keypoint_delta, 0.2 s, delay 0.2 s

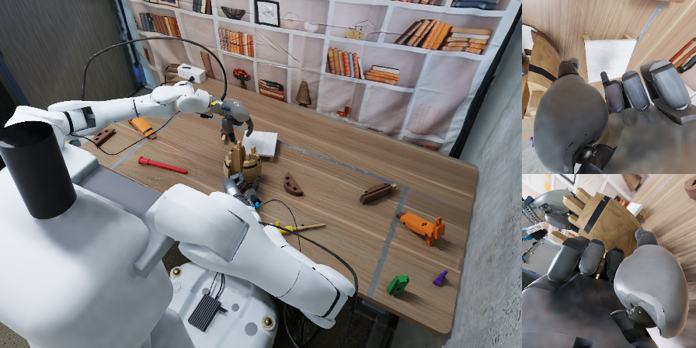R -34 903 818, 53 0 85, 84 4 -53, 31, tips -61 -144 232, -60 -187 231, -28 -136 138, -7 -141 132, 7 -152 120. L -76 844 972, -4 100 6, 68 -1 73, 48, tips -69 138 222, -70 198 222, -32 148 126, -15 158 120, 5 162 111. Camera 965, 0 73 68, 100 0 0

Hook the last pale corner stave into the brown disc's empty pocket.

R498501496527501483475499516t500500500i500500500 L500500500503500504497500497i500499500m500500500
